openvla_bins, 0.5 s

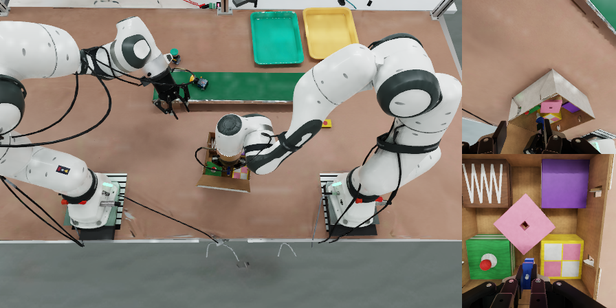R -8 55 1072, -1 38 92, 99 11 -3, 12. L -189 -157 1021, 36 71 60, 79 -58 21, 49. Camera 1124, 1 -33 -95

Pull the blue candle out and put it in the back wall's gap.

128 132 139 128 128 129 1 128 128 128 128 128 128 141
